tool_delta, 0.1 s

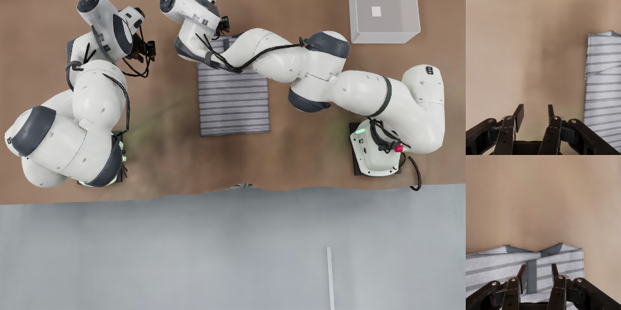R -51 1216 713, 43 87 24, 89 -45 5, 40. L -323 1166 575, 21 98 2, 98 -21 5, 40. Camera 1303, -1 98 18, 100 1 0

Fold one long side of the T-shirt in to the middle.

R486535480512494502499 L500500500500500500499
